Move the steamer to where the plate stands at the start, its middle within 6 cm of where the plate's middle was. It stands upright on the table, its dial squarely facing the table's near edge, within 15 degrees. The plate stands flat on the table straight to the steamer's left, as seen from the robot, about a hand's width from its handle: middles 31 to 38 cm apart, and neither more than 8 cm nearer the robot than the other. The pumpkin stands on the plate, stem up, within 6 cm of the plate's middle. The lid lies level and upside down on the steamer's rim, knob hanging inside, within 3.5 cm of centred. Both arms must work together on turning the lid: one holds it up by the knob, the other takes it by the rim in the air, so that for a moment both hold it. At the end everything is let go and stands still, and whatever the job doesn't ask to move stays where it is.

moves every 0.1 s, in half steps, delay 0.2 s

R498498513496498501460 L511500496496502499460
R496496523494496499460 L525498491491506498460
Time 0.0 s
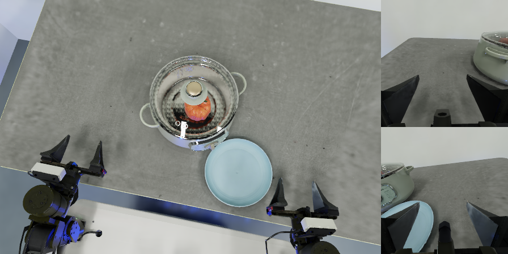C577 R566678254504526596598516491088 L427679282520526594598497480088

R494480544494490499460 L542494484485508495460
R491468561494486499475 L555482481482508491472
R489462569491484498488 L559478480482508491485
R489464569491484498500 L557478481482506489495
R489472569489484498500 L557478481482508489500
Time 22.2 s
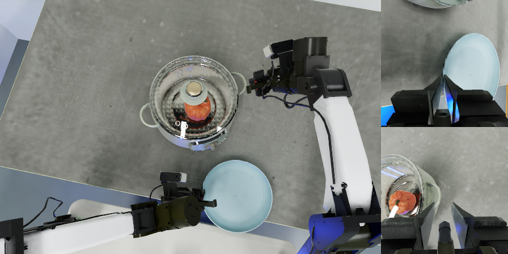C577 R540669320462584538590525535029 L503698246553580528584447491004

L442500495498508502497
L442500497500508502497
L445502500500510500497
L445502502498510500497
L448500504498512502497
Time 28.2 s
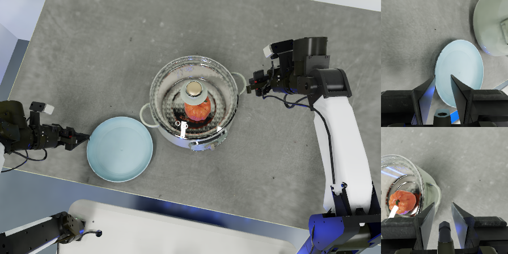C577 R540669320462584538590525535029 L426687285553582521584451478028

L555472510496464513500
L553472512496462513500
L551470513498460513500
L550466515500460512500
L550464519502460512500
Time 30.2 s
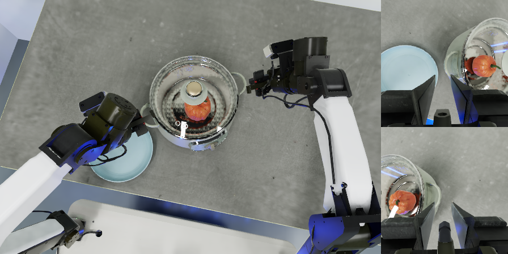C577 R540669320462584538590525535029 L463667289515591538590472532028

L493496507505494503500
L493496507505494503500
L493496507505494503500
L493496507505496503500
L493496507505496503500
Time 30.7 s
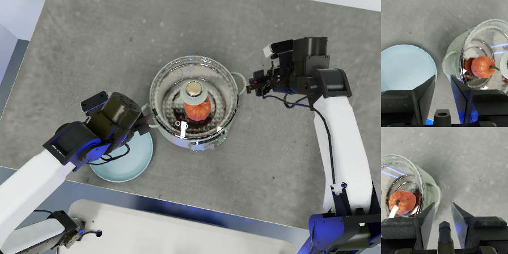C577 R540669320462584538590525535029 L464667289514592538590472534028

L495498507
L497498505
hold
hold
hold
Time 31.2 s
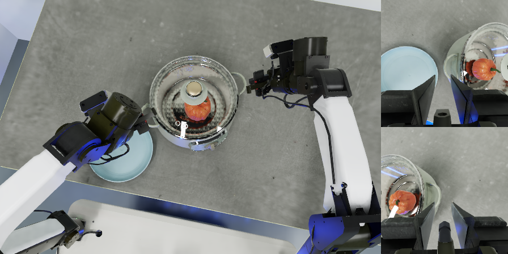C577 R540669320462584538590525535029 L463667289512591539590473535028

R496506501 L503510506
R489514504 L504520509
R480528510 L505536515
R474538515 L505546517
R484528513 L506532511
R489522514 L506528511
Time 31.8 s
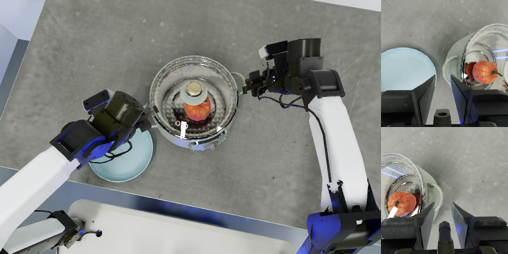C577 R536674321461584538590526536029 L464673293512591540589473536028

R490522514 L506530511
R488524512 L506534509
R493516507 L505522505
R495512507 L505518505
R498514509 L505518503500502500500
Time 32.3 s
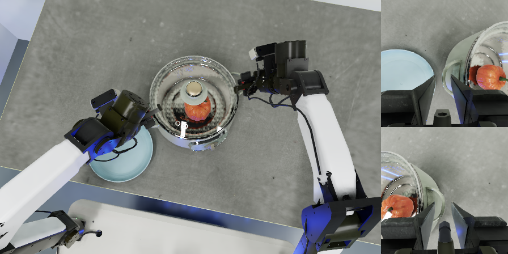C577 R534678323461584538590525535029 L465678296512591541589472536028

R495516507 L504520501
R495516507 L503520504
R495514507 L503520504
R497514505 L502518502
R497512505 L502514502
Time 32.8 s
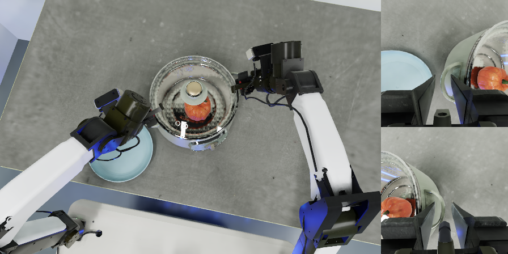C577 R533681324461584538590525535029 L466681297512590541589472536028

R497508505 L500510500
R498504502 L499508496
L499508496
L499506496
L499506496
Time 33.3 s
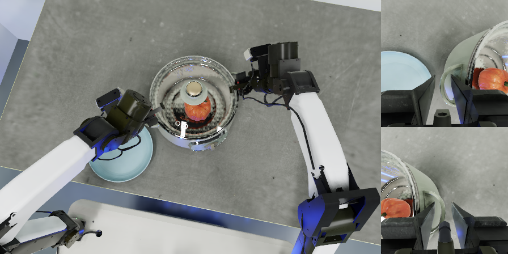C577 R532682325461584538590525535029 L466682297512590542589472536028

L499506496
L501504496
hold
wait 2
R500502502500498498471 L500502500500500500473
R500504502500498498471 L500504502500500500473
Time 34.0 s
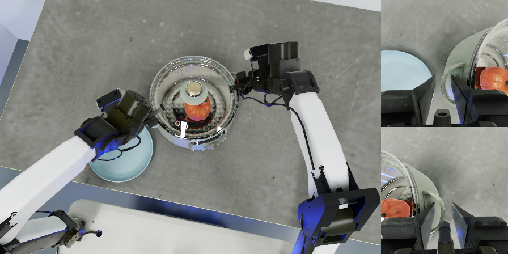C577 R532682325462584538590525535029 L466682297512591541590473535028

R500504498498498500486 L500502502500500500487
R504506497500500498493 L498502498500502502494
R504506497500500498493 L498504498500502502494
R504506499500498498493 L498504500500502502494
R502496498 L498494498
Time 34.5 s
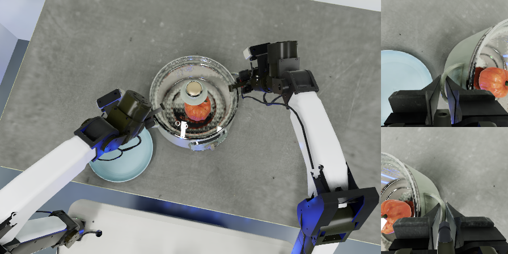C577 R532681325461584539590526535008 L466682297513590541589471536008

R504486497 L498484498
R504470497 L497468496
R504456497 L498452498
R501440504 L499442504
R501426516513502502493 L502434512508500498494
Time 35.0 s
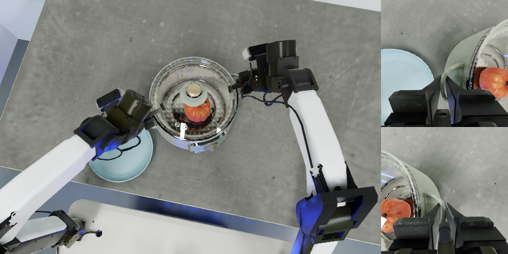C577 R532682323462587533590526534007 L465681295511592537590475536007

R503430524517502503493 L503444518511498496494
R501444526519502502493 L501458518513498495494
R501454524517502505493 L503468516511498496494
R501456524517502505493 L501468516511498496494
R501456524517502505493 L501468516511498496494
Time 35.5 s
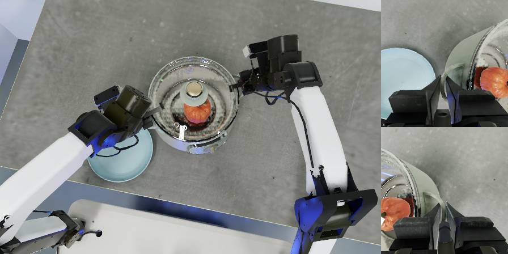C577 R532678322463588531590526534007 L465677295510593536590476536007

R501456524517502505493 L503468516511498496494
R500458522515502503493 L503470516511498496494
R503466518513502502493 L505478513507498497494
R504480511508502500493 L505488507
R503492507 L504498501
R501496504
R501496504
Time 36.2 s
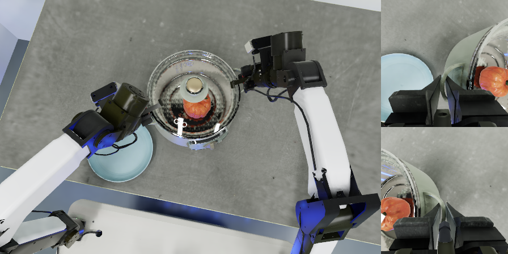C577 R532673324462585536590525536007 L465673297511591540590474534007

R507498495502504500493 L505502495500500498494
R513498485502506500493 L509502492500504498494
R525500463500512502493 L517502482500510498494
R534502445500516502493 L522502475500514498494
R526502456498512500493 L519502480500510500494
R527502458500514500493 L517504482500510500494
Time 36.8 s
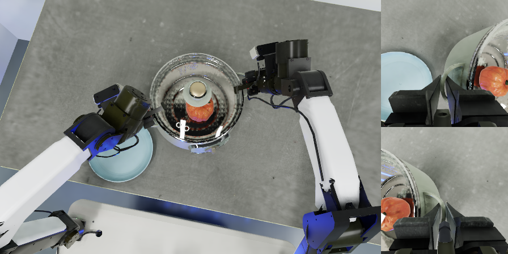C577 R536673317464585539592525531007 L468673294514591539592473529008

R529504448500516502493 L519504480502514502494
R530504443498516500493 L520504478500514500494
R530502445498516500493 L523504479500514500494
R531504441500518502493 L523504479502516502494
R530504445498516502493 L523504479502514502494
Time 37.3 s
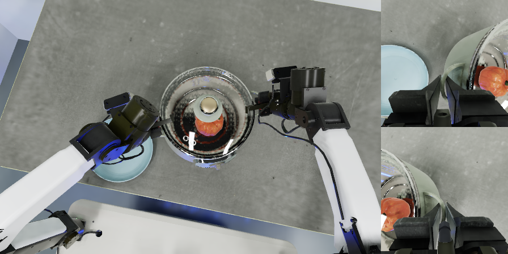C577 R543673305469585543595524520007 L474673289519591537594473519008

R530504443498516500493 L523504479500514502494
R529506439498518502493 L524504479500516502494
R528506444498516502493 L523504479500514502494
R528506444498516500493 L524504479500514502494
R531504439498518500493 L527504481502516502494
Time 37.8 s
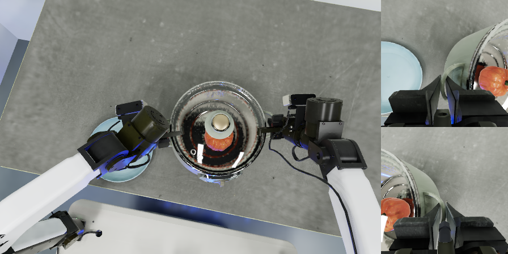C577 R551673290475585547597524508007 L480674283524591534596473507008

R528504444498516500493 L525504481502514502494
R527506442498516502493 L527504481500514502494
R528508435498518502493 L528506478501516504494
R526506442496518503493 L525506481500514502494
R524506443496516501493 L525506481500514502494
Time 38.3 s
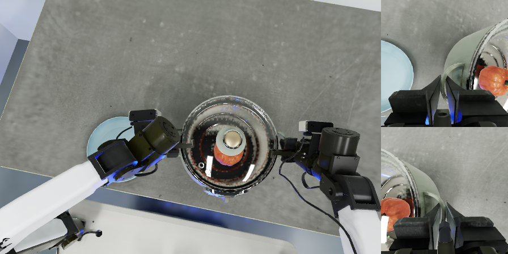C577 R559673275481584550597524496007 L487674277528591532596472494008

R527510438498518502493 L528508478500516502494
R520510447496516503493 L523508481500514502494
R515516460496512503493 L516516487498510502494
R512524469496510503493 L513522491501508504494
R510530478496508501493 L511530494501506504494
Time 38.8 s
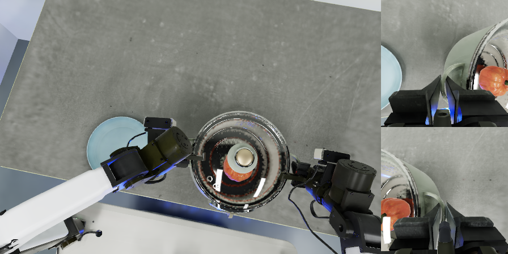C577 R564674263486584552596525486007 L493675272532591528595472484008

R506534487 L506534497
R503534495 L502536502
R502534500 L501536504
R500534502 L499534504
R500532502 L499534504
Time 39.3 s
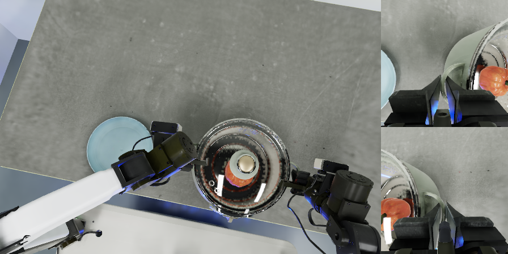C577 R565681259487585552595525483007 L495681271531591527594473482008

R502530498498500498521 L501528504502500502522
R500528492493498497521 L498524500501502504522
R497530482487498498515 L493524493497504507516
R493538473482496499500 L486530489496504511500
R493538473482496501500 L487530486496506509500
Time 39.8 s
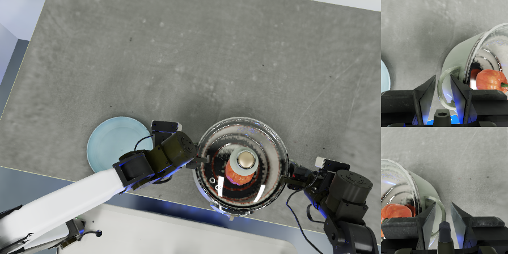C577 R567680263489580559595526482027 L496681274535589531594469483028

R491538473482496501500 L488530488494504509500
R491532473484496501500 L490524490496504509500
R494512479488498502500 L492506491497504507500
R495496487492498502500 L493492495
R498480478494498501500 L490472492
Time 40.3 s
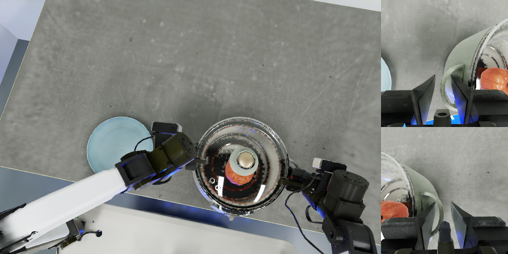C577 R566683261489583555595525482027 L495684272532590529594472482028

R501468473 L486460489
R505454462 L478446482
R503448455 L473438477
R499468465494498503500 L481460483
R494494481494498503500 L489488494
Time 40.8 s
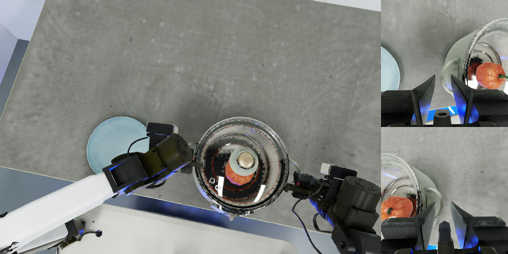C577 R568672256490583555595524481027 L492673269533590528594472480028

R494506491494498503500 L494504499
R495504495 L496502501
R495504495
R495502495
R495502497
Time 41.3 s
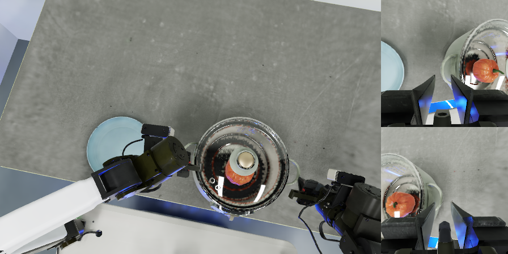C577 R568671254489584553595524481027 L491672268532590528594472480028

hold
hold
hold
R500490498506496499500 L493484495500502502500
R499480496512494498500 L488468490500506502500
R497464493522488496500 L484470493503520506540
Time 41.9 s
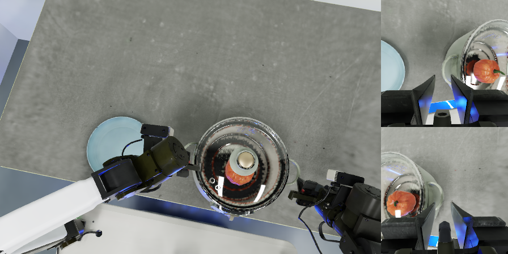C577 R567670253488583554595525483027 L490670268531591528594473481028

R494454491527484495500 L483482497504532509540
R479454496531480494538 L485492499502540512540
R464460501531478492538 L489492498502544512526
R452464505533480492523 L491494498502544512514
R451466507535482493505 L489496496502544512500
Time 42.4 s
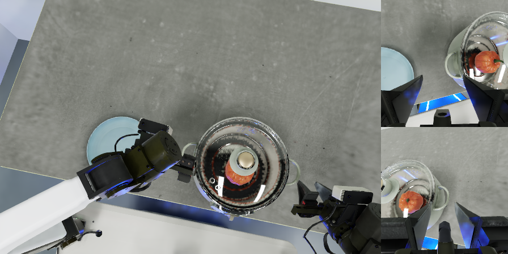C577 R562660252483569570598522502063 L487666268530592523589481457086

R451472509535484493500 L489494496504544511500
R449474512533486494500 L489494498504544511500
R449478512534486496500 L491496498502544512500
R451480511536488495500 L489496498502544510500
R471486510524496497500 L495496497501530506500
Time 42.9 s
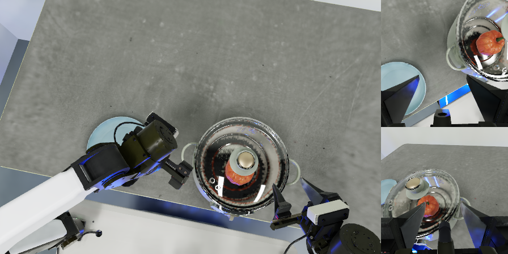C577 R548656253472550582596513525065 L483665268527595517572492431088

R478486510522498498500 L495496497501528506500
R473488509522496498500 L495496497501528506500
R471488508522494498500 L495496497499528506500
R487488507514498499500 L499498496498518502500
R491490506512500500500 L499498496498518502500
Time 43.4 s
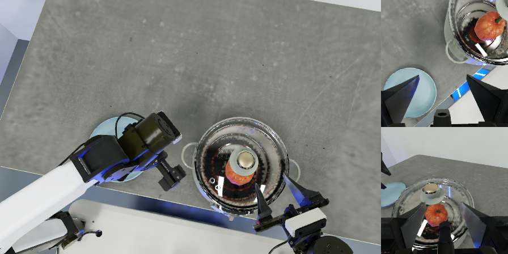C577 R540655254467538586594506533065 L482664268524596514558497419088

R487492505512498500500 L497496496498520502500
R485492505512498500500 L497496496498522502500
R487490505512498500500 L497498494500520502500
R495492505510500498500 L499498494500514500500
R495492505510500498500 L499496496498516502500
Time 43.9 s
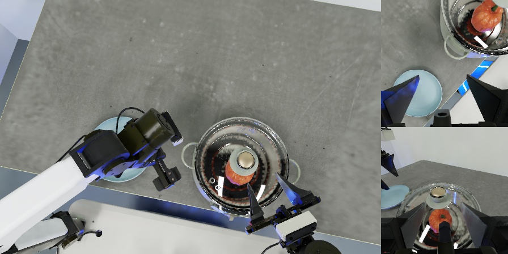C577 R536654254464532588593503537065 L480664269522597512547500412088

R491494504510498498500 L497496496499520504500
R491494504510498500500 L497498496499520504500
R496494503506500501500 L499498496498514500500
R500494502 L501498496498508498500
R502494502 L503498495
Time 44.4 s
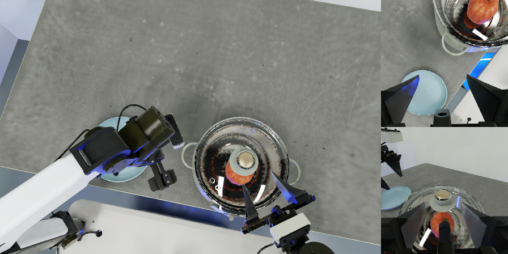C577 R534654254462528588592500540065 L479663269520597510536502407088

R503494504 L505498495
R503494504 L505498495
R503494504 L505500495
R502496502 L503500495
hold
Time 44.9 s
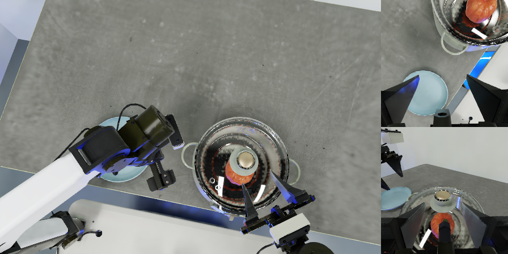C577 R534653254462527588592500539065 L480663268521597509535501406088

hold
hold
hold
R497504507
R494510513
R488522525
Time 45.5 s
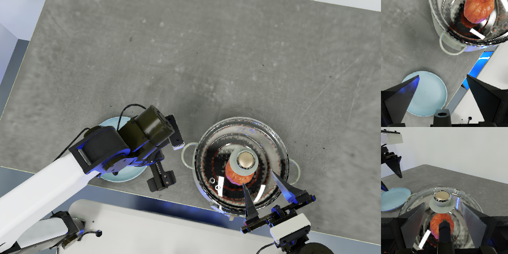C577 R534653255463527589592500539065 L480663268521597509535501406088

R482528534
R481522538502498500500
R481512538
R482508536
R484508532
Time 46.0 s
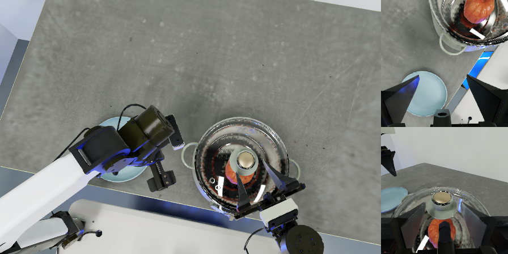C577 R531658263464528589592499538065 L480663268521597509535501406088

R488504521
R492500512
R497498507502498502460
R499502504502500502460
R498502502500500500460
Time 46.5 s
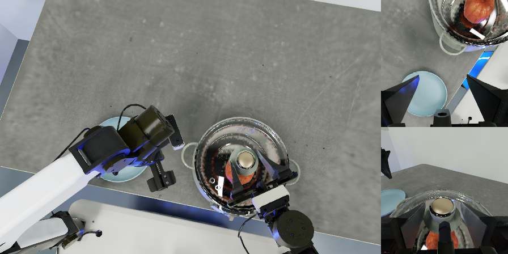C577 R528659268463526589592499539051 L480663268521597509535501406088

R500504502500500500460
R500504502500500498460
R500504502500500500460
R500480500
R500456500
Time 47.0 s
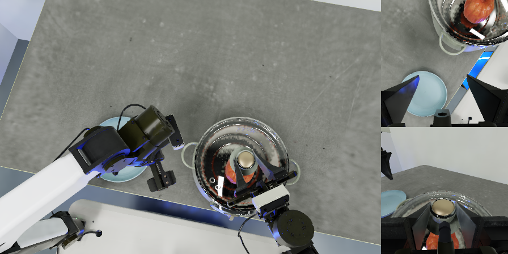C577 R528659268462526589592499539045 L480663268521597509535501406088

R500424500
R500392502507500503490
R499406504511500506490
R499442504511500506490
R498472502509500504490
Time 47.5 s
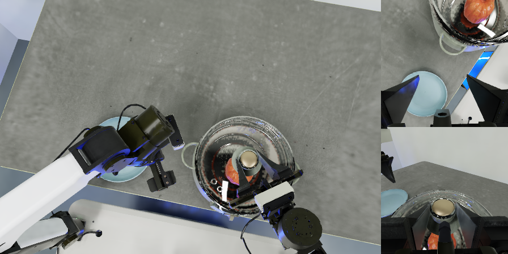C577 R528648267463531588592499539045 L480663268521597509535501406088

R497470505511500504490
R497462507514500508490
R497460507514500508490
R497466505511500506490
R498476502509500504490
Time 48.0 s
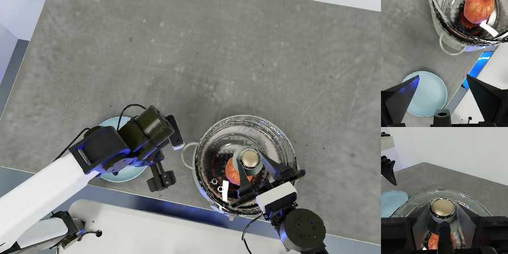C577 R528648267463530588592499539045 L480663268521597509535501406088

R498486502
R500494500
hold
hold
hold
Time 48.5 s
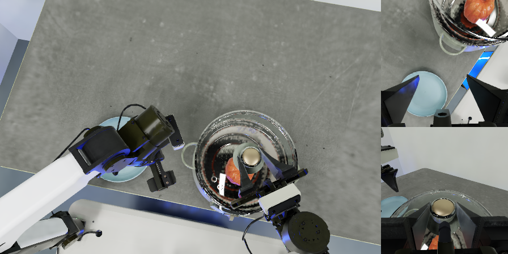C577 R528645268462526589592499539045 L480663268521597509535501406088

hold
R508494500498504492490
R516486501499506486490
R533474504499512474490
R545470503499516464490
R556472504498520460490
R557478501498520458490
R559486501498520456490
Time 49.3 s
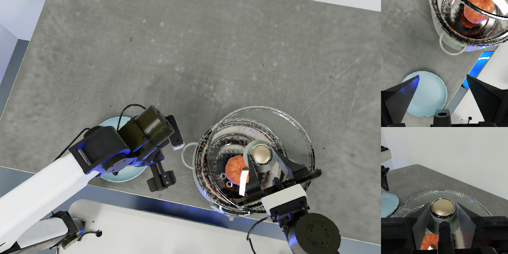C577 R535637268476531592593481531045 L480663268521597509535501406088

R562490502498518456490
R564496502496520456490
R565498502496520456490
R569502501498520456490
R571504501498520456490
